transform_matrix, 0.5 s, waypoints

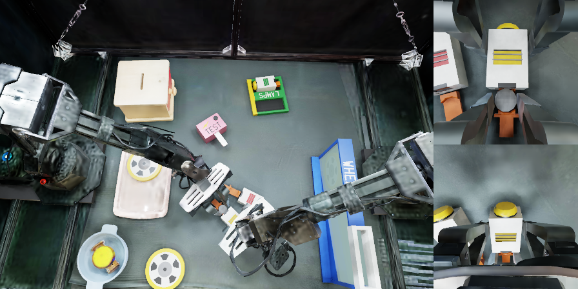R -131 -19 24, 11 13 -99, -74 67 1, 40. L -92 24 17, -32 -39 -86, -76 65 -1, 23. Camera -201 28 784, 36 2 -93, 4 -100 -1
right matrix: -0.659 -0.744 0.110 -0.131 -0.732 0.669 0.132 -0.019 -0.172 0.007 -0.985 0.024; gripper: 0.040
left matrix: -0.563 -0.760 -0.324 -0.092 -0.652 0.650 -0.390 0.024 0.507 -0.008 -0.862 0.017; gripper: 0.023

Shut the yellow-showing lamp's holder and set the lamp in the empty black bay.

right matrix: -0.658 -0.745 0.110 -0.130 -0.733 0.667 0.132 -0.019 -0.172 0.007 -0.985 0.024; gripper: 0.000
left matrix: -0.564 -0.762 -0.320 -0.088 -0.657 0.648 -0.385 0.029 0.501 -0.007 -0.866 0.016; gripper: 0.000
